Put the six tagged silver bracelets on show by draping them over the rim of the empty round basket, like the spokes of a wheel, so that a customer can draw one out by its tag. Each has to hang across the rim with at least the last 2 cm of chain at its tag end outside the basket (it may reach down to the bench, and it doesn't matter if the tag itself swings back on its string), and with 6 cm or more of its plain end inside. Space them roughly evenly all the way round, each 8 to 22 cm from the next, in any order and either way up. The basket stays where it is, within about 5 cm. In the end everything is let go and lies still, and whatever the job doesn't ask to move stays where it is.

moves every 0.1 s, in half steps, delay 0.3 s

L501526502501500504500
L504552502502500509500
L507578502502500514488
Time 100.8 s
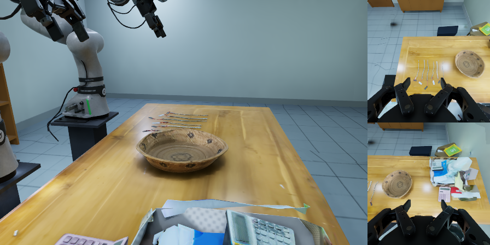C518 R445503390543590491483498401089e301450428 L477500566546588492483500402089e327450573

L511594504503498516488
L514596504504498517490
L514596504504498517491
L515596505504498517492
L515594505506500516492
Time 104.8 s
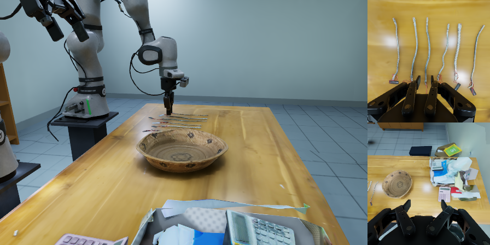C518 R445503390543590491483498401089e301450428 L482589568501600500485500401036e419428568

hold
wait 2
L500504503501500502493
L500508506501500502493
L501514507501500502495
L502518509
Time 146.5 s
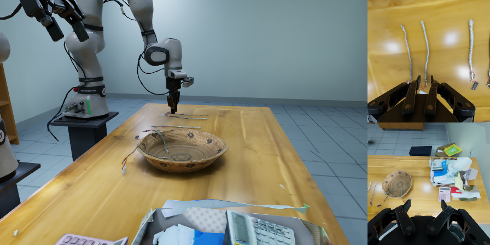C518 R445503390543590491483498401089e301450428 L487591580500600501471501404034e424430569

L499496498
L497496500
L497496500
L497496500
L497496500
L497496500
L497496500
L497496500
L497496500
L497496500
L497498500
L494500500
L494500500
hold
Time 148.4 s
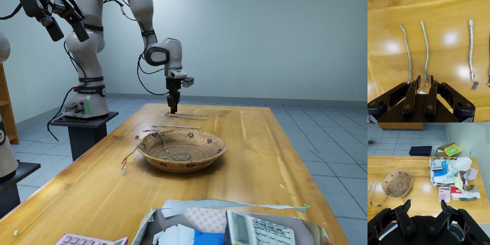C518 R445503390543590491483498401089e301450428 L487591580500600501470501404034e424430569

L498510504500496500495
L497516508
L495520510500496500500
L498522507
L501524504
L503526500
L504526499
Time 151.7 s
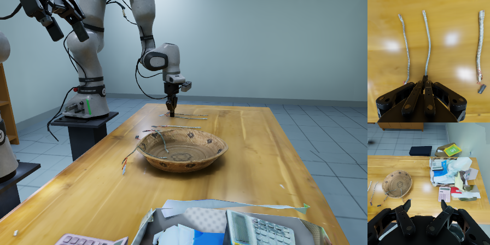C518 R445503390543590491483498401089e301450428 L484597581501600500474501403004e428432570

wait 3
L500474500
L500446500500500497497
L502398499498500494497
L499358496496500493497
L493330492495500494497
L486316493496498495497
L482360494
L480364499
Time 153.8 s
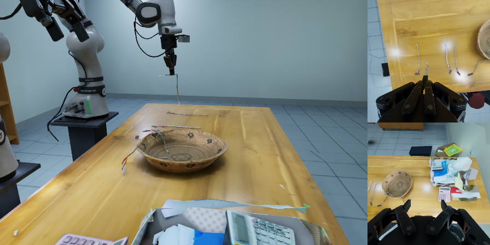C518 R445503390543590491483498401089e301450428 L486542579509599495472498404004e372424574

L501494510504496505497
L504494507
L505494503
L504498502
L503502500
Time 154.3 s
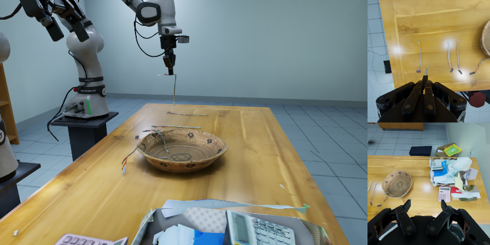C518 R445503390543590491483498401089e301450428 L484542581506600499474500403004e372424574

L503504500
hold
hold
hold
hold
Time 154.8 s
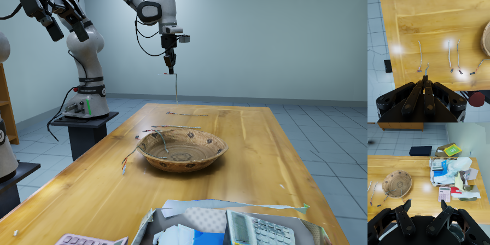C518 R445503390543590491483498401089e301450428 L485542581506600499474501403004e373423574

hold
hold
L504494470499510498497
L507490441499520498497
L509486413499528498497
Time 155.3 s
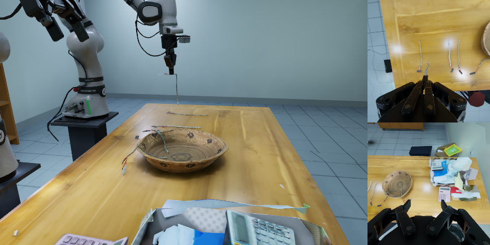C518 R445503390543590491483498401089e301450428 L485542581505600499474501403004e373423574

L509482397497532500497
L508482393497534500497
L504484419496526501497
L503486421494528502497
L505486417494530502497
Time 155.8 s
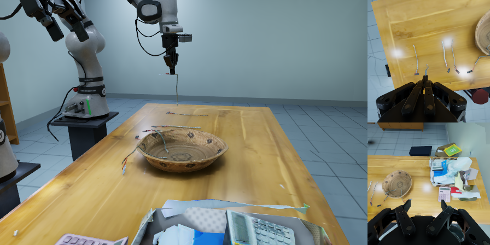C518 R445503390543590491483498401089e301450428 L487540569506600500462503408004e374423574

L507486404494532502497
L504490419494526502497
L505490417495528504496
L506490415495530504497
L507488404494534505496
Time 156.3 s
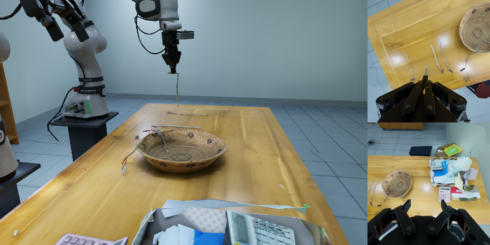C518 R445503390543590491483498401089e301450428 L488537554507600500448503415004e375423574

L506490421494528505497
L506490418495528504497
L507490417495530504496
L507488404495532504496
L504490422495526504496
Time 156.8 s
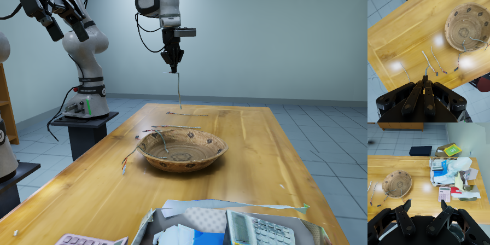C518 R445503390543590491483498401089e301450428 L490535540507600499435503424004e379422572

L506490418494528505497
L506490415494530505496
L508488406494534505497
L507492423497526505497
L507494420497528505497
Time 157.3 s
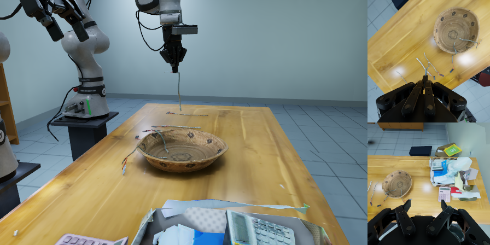C518 R445503390543590491483498401089e301450428 L491533526507600497424503435004e384422570

L508494414497530505496
L510494404497534505497
L507496423497526505497
L507498420497528505497
L509500416497530505497
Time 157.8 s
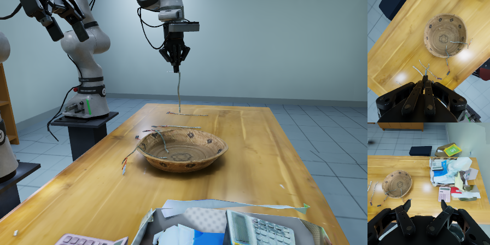C518 R445503390543590491483498401089e301450428 L493531511506600497414503449004e390422567

L510498404497534505497
L507500423497526505497
L507508420497528505497
L510516417497532505496
L510520407497536505497
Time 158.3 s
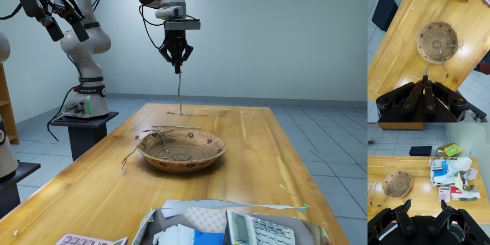C518 R445503390543590491483498401089e301450428 L494530496505600496407504463004e397423562

L508518427497528505497
L509532428497530505496
L512544429498534504497
L516554423498538504496
L518568423497540503496
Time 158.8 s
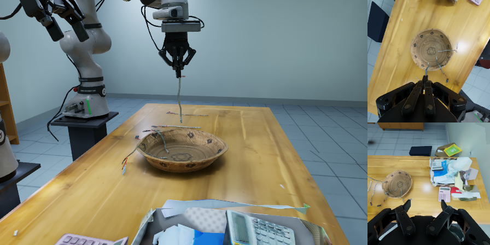C518 R445503390543590491483498401089e301450428 L495533482504600495402502478004e405425556

L524580429497542500497
L526580441496540498497
L533584471497540497497
L538584499497542497497
L535560510497532497496
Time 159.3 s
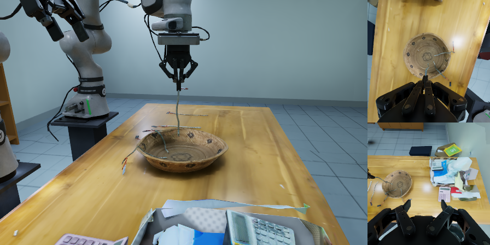C518 R445503390543590491483498401089e301450428 L495544471500600495400500500004e414429549

L537550534497528497496
L539540554497524497497
L542540572496526495497
L530534562496520495496
L525540566496518495496
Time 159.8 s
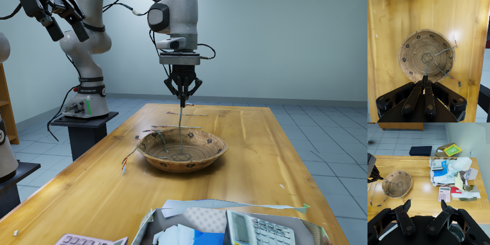C518 R445503390543590491483498401089e301450428 L500556473498600495402499518004e422432546

L521544567495516497496
L522550574496516498496
L524556580496514498496
L525562581495512497496
L520560572493510498496
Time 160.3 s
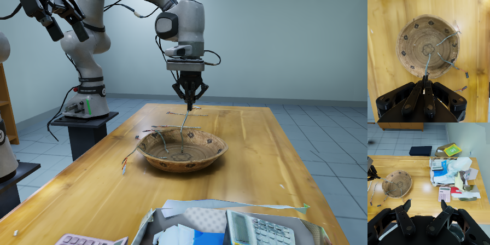C518 R445503390543590491483498401089e301450428 L505563485498600495404499527004e425433548

L517564565493506498496
L515562554493504498496
L512558545495504497496
L508544530495504497496
L506540522496504498496
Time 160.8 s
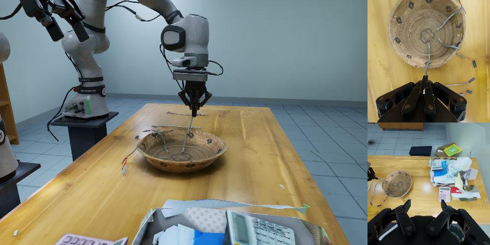C518 R445503390543590491483498401089e301450428 L510573498497600494405499530004e430436550

L503534516496504498496
L505532515495504497496
L505530515496504495496
L505528515496502495496
L502526514
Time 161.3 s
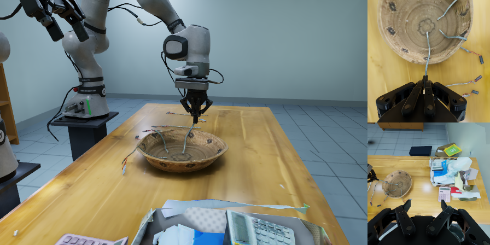C518 R445503390543590491483498401089e301450428 L511580502497600494405499531004e434438550

L502520514
L500520513497504497530
L502522511497504497530
L502518511497504497527
L504512510497504497518
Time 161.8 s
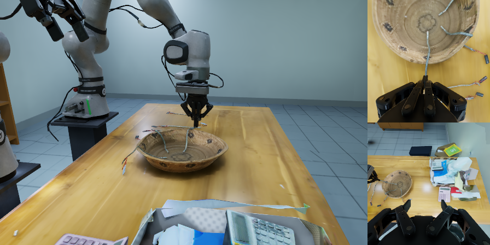C518 R445503390543590491483498401089e301450428 L511584503497600494405499530007e436440550

L504508510497504497509
L505504509496504495500
L505504509496504495500
L505504509
L499504508
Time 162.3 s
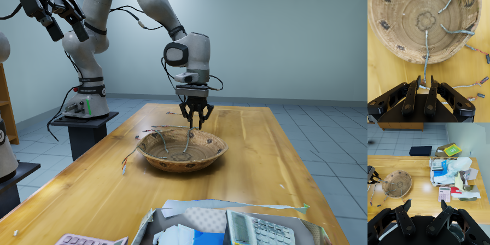C518 R445503390543590491483498401089e301450428 L511586503497600494405499530034e437441550

L497504505
L497502503
L497498500
hold
L499496498
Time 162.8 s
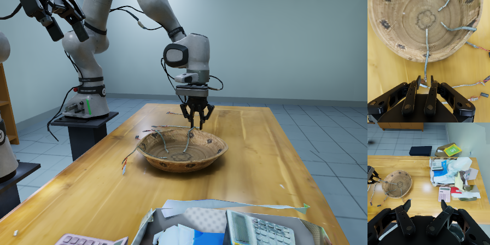C518 R445503390543590491483498401089e301450428 L512587504498600492405501532034e437441550

L499496498
L499496498
L499496498
L499496498
L497496500
L497496500
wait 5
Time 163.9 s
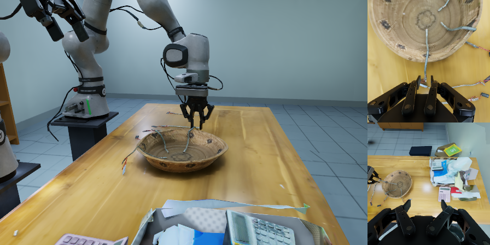C518 R445503390543590491483498401089e301450428 L512586504499600492405501532034e437440550

hold
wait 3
L499474511501494502500
L496446522501488502500
L486422554503476503500
L475408585504464505500
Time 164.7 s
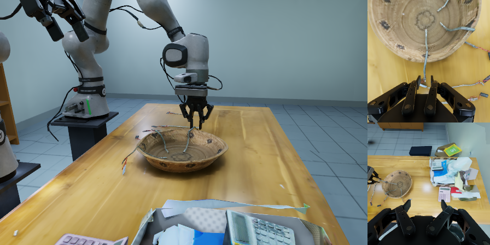C518 R445503390543590491483498401089e301450428 L511586504499600492405501532034e435439551

L468428604505458506500
L462452612505454506500
L462476599505458506500
L460492595505458506500
L464500592504458505500
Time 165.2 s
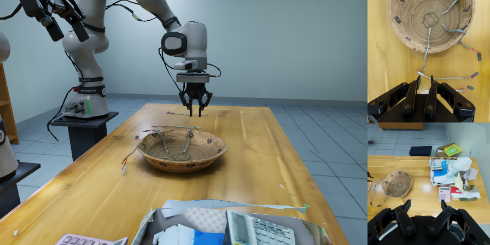C518 R445503390543590491483498401089e301450428 L510574516500600492401501514034e427433555

L471502586504460505500
L474500589504460502500
L478500591503458500500
L481500585503462497500
L481500588503460497500
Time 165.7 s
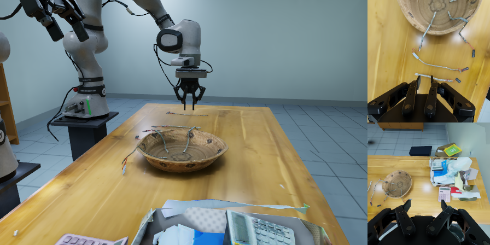C518 R445503390543590491483498401089e301450428 L504574533498600495401497490034e421429560

L479500589503458497500
L483500584504460499500
L482500587504460499500
L483500591504460499500
L485500587503462497500
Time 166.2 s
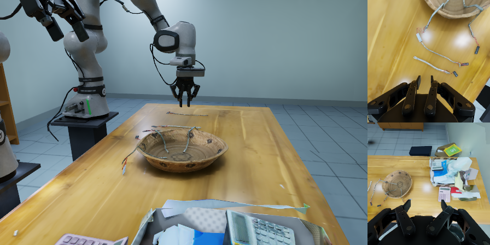C518 R445503390543590491483498401089e301450428 L499574550498600495406496467034e417427564

L483500591505460496500
L483502594506460498500
L484502585506462498500
L484512588506462498500
L485520590506460498500
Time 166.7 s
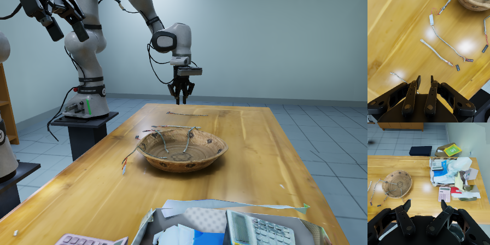C518 R445503390543590491483498401089e301450428 L495575565498600496416496445034e414426568

L488524584506464498500
L488536581507464499500
L492546573507466499500
L495552565507468499500
L499552557506472500500
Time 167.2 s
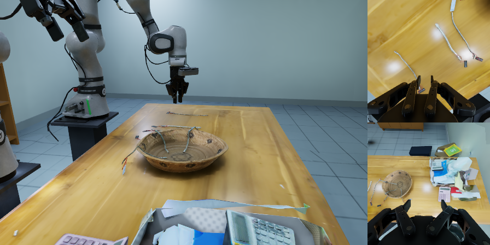C518 R445503390543590491483498401089e301450428 L491578580499600497431497427034e414426571

L502548546504476499500
L507542536504480499500
L509538529504484499500
L511532525503488500500
L512528524503488500500
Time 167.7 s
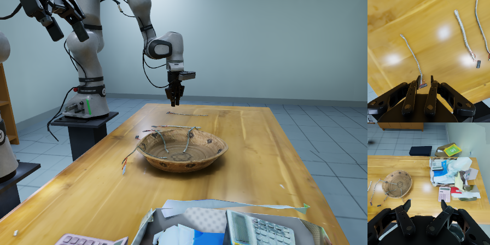C518 R445503390543590491483498401089e301450428 L488585589500600498443499418034e419428572

L514526522502490499500
L515526524503490497500
L515526521503490497500
L517522517503494500500
L516518513
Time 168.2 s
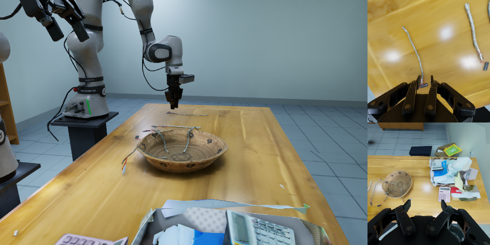C518 R445503390543590491483498401089e301450428 L487589592500600499449499414034e423429573

L519514510
L521512509
L521510509
L521510509
L518510508
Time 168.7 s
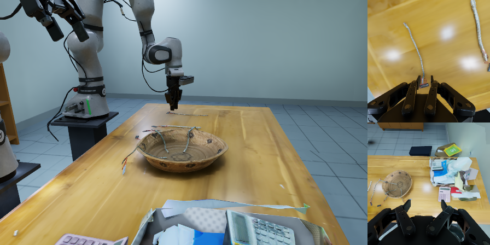C518 R445503390543590491483498401089e301450428 L486590593499600499450499414034e425430573

L512508505
L505506503
hold
hold
hold
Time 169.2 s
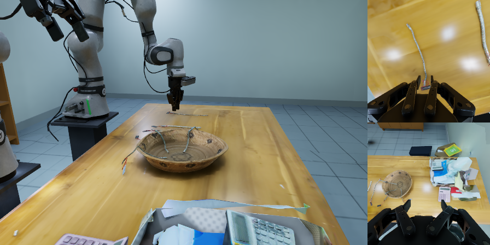C518 R445503390543590491483498401089e301450428 L489592594500600500451500413034e427431573

L497496500
L497496500
L497496500
L497496500
L497496500
L499496498
L499496498
